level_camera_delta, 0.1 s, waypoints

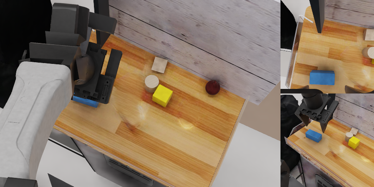R -110 720 275, 10 92 38, 96 1 -28, 74. Camera 791, 0 94 35, 100 0 0

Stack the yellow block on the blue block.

R552485493518471502501
